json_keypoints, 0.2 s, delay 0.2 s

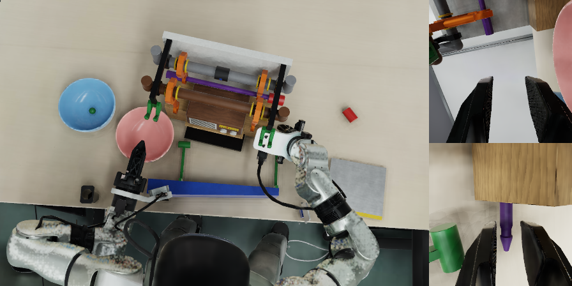R 363 -120 29, 51 29 -81, 86 -11 50, 21. L 264 172 123, 99 -13 6, 8 20 -98, 29. Camera 77 -5 940, 26 3 -97, 13 -99 0
{"right": {"points": [301.5, -155.6, 125.8, 345.2, -118.2, 18.5, 380.0, -122.8, 38.8]}, "left": {"points": [145.0, 188.6, 115.9, 265.7, 177.4, 98.9, 261.7, 167.6, 146.4]}}

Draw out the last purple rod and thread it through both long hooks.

{"right": {"points": [300.7, -153.8, 124.3, 353.1, -116.1, 22.7, 370.3, -118.1, 32.8]}, "left": {"points": [145.0, 188.5, 115.8, 265.8, 177.4, 99.0, 261.7, 167.6, 146.3]}}
